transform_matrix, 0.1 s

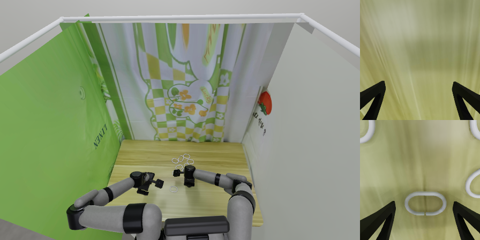R 406 -28 15, -2 1 -100, 98 -17 -2, 76. L 344 243 92, 0 0 -100, -97 26 0, 88. Camera -123 40 1160, 70 -2 -72, -5 -100 -2
right matrix: 0.173 0.985 -0.015 0.406 0.985 -0.173 0.006 -0.028 0.003 -0.016 -1.000 0.015; gripper: 0.076
left matrix: -0.258 -0.966 -0.005 0.344 -0.966 0.258 -0.001 0.243 0.002 0.005 -1.000 0.092; gripper: 0.088

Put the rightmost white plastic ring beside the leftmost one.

right matrix: 0.167 0.986 -0.006 0.407 0.986 -0.167 0.005 -0.028 0.004 -0.007 -1.000 0.013; gripper: 0.078
left matrix: -0.258 -0.966 -0.005 0.344 -0.966 0.258 0.000 0.243 0.001 0.005 -1.000 0.092; gripper: 0.090
